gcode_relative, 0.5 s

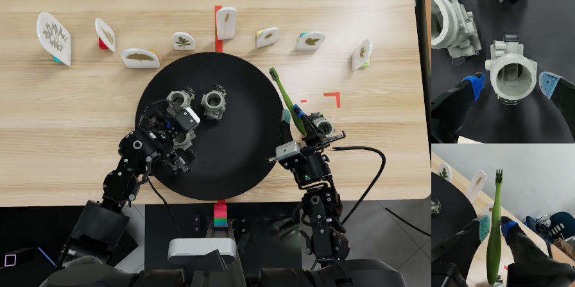R 290 -151 194, 97 25 -7, 24 -79 57, 13. L 250 98 55, 20 -25 -95, -78 -62 0, 72. Camera 146 1 850, 12 1 -99, -2 -100 -1

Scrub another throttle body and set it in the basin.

T1 G91 G1 X-6.5 Y40.1 Z-29.4 A13.2 B18.8 C-9.1 S0.0
T2 G91 G1 X2.0 Y6.6 Z68.5 A-2.8 B-4.2 C4.8 S73.2
